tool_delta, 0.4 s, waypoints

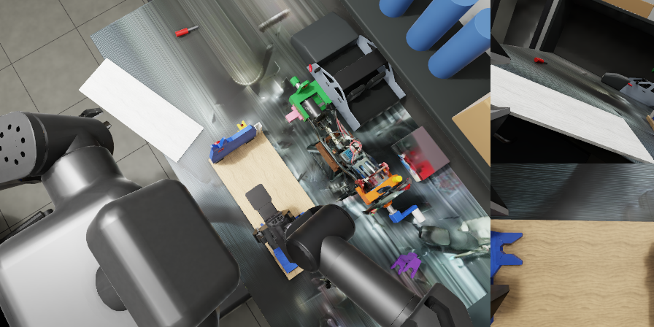R 70 946 17, -11 98 17, 82 0 57, 70. L -425 984 326, 77 21 61, 14 87 -48, 45. Camera 1026, 0 98 19, 100 0 0

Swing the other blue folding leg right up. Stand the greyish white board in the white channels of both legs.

R500500500500500500501 L507540517523498551499
